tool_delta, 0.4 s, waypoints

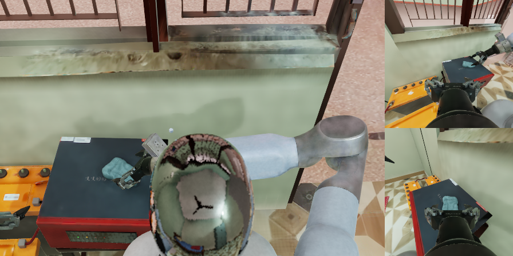R -196 1048 700, -63 66 40, 54 0 84, 103. L -443 950 542, 29 58 77, 93 2 -37, 103. Camera 1710, 0 78 63, 100 0 0

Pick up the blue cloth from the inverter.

R513498433500501500501
